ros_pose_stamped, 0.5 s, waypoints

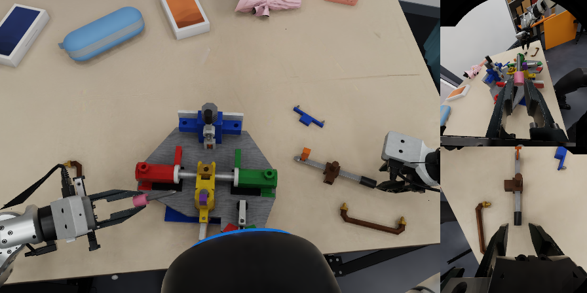R 272 -319 47, 23 43 -87, 89 -46 0, 35. L 230 126 175, 22 -95 -20, -92 -14 -38, 16. Camera 37 23 696, 46 -5 -89, -11 -99 0
right_pose: {position: {x: 0.2716, y: -0.3195, z: 0.0466}, orientation: {x: -0.828, y: -0.501, z: -0.214, w: 0.129}}
right_gripper: {position: 0.0355}
left_pose: {position: {x: 0.2303, y: 0.1257, z: 0.1754}, orientation: {x: 0.501, y: -0.590, z: 0.564, w: 0.288}}
left_gripper: {position: 0.0158}

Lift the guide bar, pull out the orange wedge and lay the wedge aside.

right_pose: {position: {x: 0.2759, y: -0.3102, z: 0.0269}, orientation: {x: -0.828, y: -0.503, z: -0.212, w: 0.129}}
right_gripper: {position: 0.0357}
left_pose: {position: {x: 0.2344, y: 0.1189, z: 0.1783}, orientation: {x: 0.440, y: -0.667, z: 0.547, w: 0.249}}
left_gripper: {position: 0.0000}
